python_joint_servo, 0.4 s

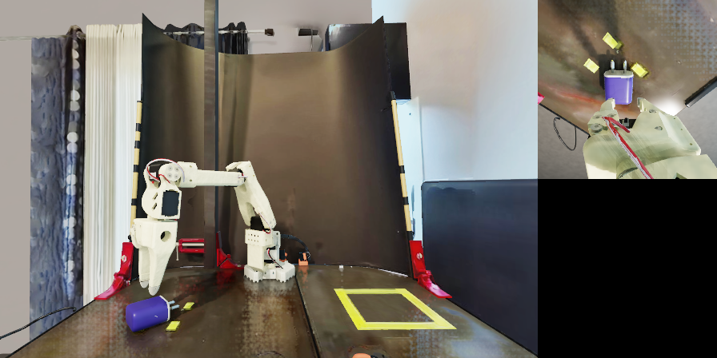R joints 40 28 -29 86 -94, 192 -169 63, 6 -6 -100, 73 68 0, 29. Camera 566 3 196, -100 0 3, 0 100 -1
arm.servo_j([0.698, 0.494, -0.507, 1.501, -1.646])
arm.gripper.move(0.029)

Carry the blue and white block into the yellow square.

arm.servo_j([0.694, 0.525, -0.525, 1.507, -1.668])
arm.gripper.move(0.059)
